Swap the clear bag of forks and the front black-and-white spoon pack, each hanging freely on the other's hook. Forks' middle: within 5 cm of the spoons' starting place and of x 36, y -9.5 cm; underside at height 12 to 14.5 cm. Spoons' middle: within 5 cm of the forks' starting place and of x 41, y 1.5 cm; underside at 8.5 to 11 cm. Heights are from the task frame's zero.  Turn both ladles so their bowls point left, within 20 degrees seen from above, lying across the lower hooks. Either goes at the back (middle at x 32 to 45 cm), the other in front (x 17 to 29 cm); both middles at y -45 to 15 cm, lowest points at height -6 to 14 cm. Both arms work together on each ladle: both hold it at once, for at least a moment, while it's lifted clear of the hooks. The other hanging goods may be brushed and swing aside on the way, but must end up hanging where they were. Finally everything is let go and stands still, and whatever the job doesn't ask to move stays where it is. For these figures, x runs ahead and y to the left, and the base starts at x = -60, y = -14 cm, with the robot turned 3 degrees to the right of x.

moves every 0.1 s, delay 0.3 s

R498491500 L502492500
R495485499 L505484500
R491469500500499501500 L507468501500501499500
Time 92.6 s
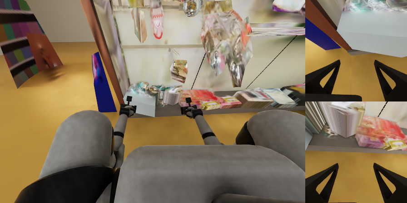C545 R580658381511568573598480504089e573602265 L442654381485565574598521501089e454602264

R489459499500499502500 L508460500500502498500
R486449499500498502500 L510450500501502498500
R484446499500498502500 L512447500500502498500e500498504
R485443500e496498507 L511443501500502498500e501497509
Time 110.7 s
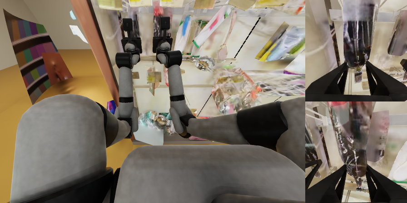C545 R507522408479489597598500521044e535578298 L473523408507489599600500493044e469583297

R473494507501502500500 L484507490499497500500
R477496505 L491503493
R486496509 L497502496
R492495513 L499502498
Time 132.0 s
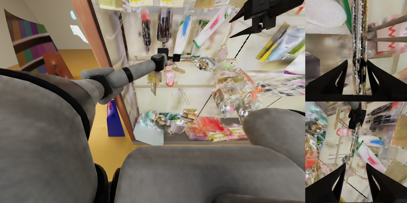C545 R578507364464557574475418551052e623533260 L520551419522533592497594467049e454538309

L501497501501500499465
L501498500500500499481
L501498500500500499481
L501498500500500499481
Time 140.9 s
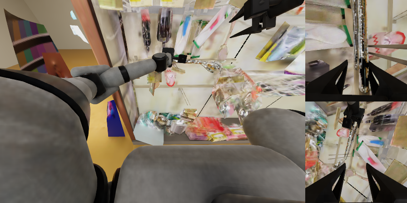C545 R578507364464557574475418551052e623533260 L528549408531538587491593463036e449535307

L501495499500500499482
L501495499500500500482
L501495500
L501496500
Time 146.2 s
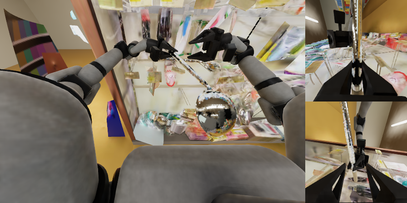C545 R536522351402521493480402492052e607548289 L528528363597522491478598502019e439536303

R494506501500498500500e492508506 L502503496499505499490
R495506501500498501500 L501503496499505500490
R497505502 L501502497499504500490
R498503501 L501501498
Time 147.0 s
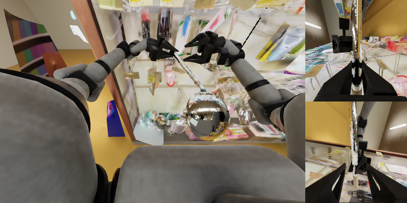C545 R533525351403520490481402489052e604552292 L529527361596522483479598505019e444534306

R500502500 L501502499
hold
hold
hold
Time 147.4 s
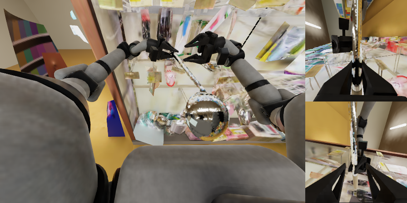C545 R533525351403520490481402489052e604552292 L529528361596522482479598504019e444534306

hold
R494501500
R487502499
R481501498
R480498497
R488495498
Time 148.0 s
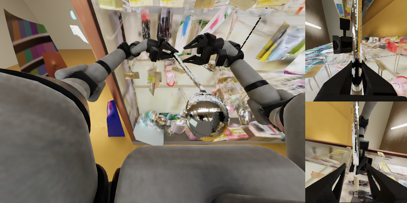C545 R531527352403522490479403490052e603553292 L529528361596521482479598504019e444534306

R490496498
R489496499
R488496498
R491496499
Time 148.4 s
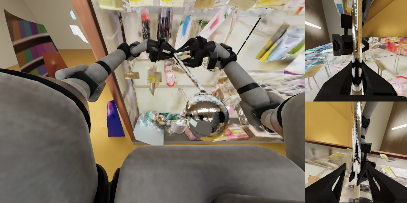C545 R525529351403522489479403490052e600557293 L529529361596521482479598504019e444535306

R492496499501500502500
R492496499
R492495498
R493495499
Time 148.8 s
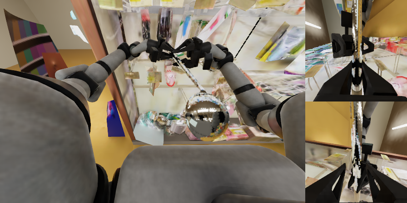C545 R521530351403522489479403490052e598559294 L529529361596521482479598504019e444535306

R495495499
R498495499500500501460
R499495499500500501460
R499494499500500501462
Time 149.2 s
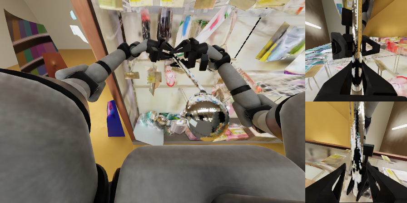C545 R518530350403522489479403489052e597561295 L529529361596521482479598504019e444535306

R500495499501500501483 L500498500
R500495499501500501483 L500498500
R500496499500500501483 L500498500
R500496499
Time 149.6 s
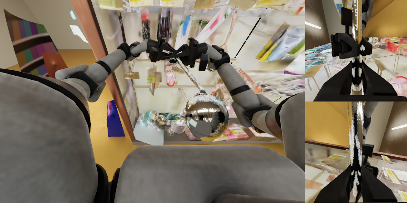C545 R518530350403522489480403489018e597561295 L529529361596522482479598504019e444535306

R500496499
R500496500
R500497500
R500497500
R500498500
R500498500
R500497500
R500498500
hold
hold
R500498500
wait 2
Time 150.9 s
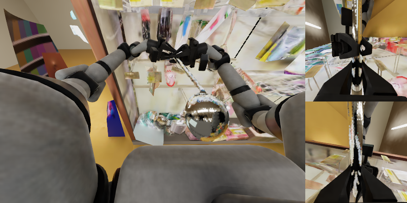C545 R518530350403521489480403489018e597561295 L529529361596521482479598504019e444535306

L500499500500500500531
L500499500500500500531
L500500500500500501527
L500502500500500501508
L499502500
L499503500
L499503501
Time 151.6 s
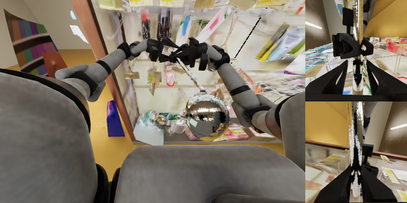C545 R518529350403520489481402489018e597561295 L529528361596520482480598504048e444534306

L500502501
hold
R508501500501505499490
R517502499500510499490
R526504496499514500490
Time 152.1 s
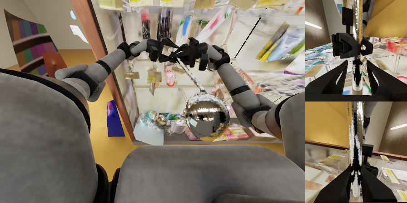C545 R518529350403520489481402489018e598562293 L529528361596521482480598504048e444534306

R530509496498516500490
R532512493497517500490 L499499501500495501500
R532513490495518501490 L498499503499490501500
R519510492496510501490 L496498502500492500500
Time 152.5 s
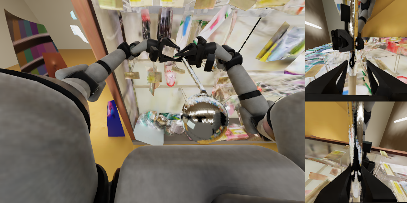C545 R527529349402521507479403492018e603566285 L529528361596521482479598504048e443535305

R519511492496509501490 L492502505499489500500e478509486
R527508492497513501490 L495501506499484500500
R521506493497511501490 L494500503499488500500
R519509497496510501490 L493501505499488500500
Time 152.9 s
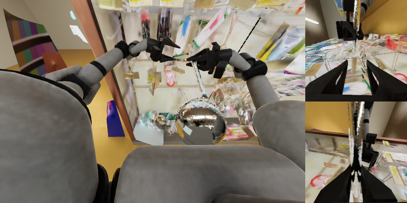C545 R537532347405521524478402499018e609572272 L529528362597522491478597502048e438536302

R528505498497512500490 L494500506499484500500
R526504498498511500490 L495500502500488500500
R524507500497510500490 L494501504500488501500
R529505501497512500490e498506481 L495502506499485501500
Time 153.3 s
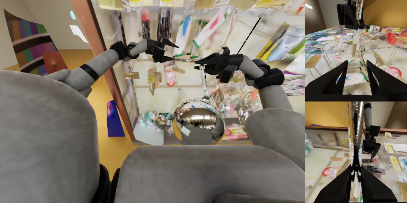C545 R549533345412521542479402506018e609578261 L528527364597522513478597495048e430537296

R529502502497511500490e500503484 L496500501500488501500
R528506502497511500490 L495502503499488500500
R532507502497513499490 L495503505499485500500
R531505502498512500490 L497502502499488501500
